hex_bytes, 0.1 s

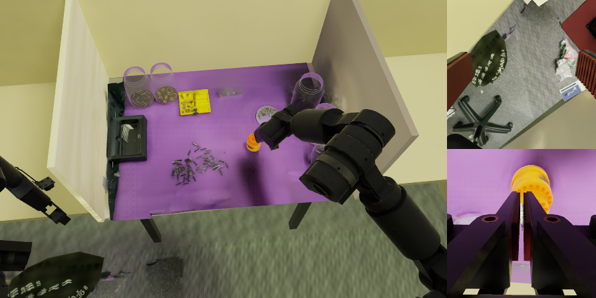R 129 1071 648, -13 92 37, -95 -1 -31, 3. L -467 967 347, 4 100 2, 79 -2 -62, 86. Camera 1155, 0 87 49, 100 0 0

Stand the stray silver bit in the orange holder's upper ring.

7FD7F27FF7FF7F7814FFF800800800800800800000
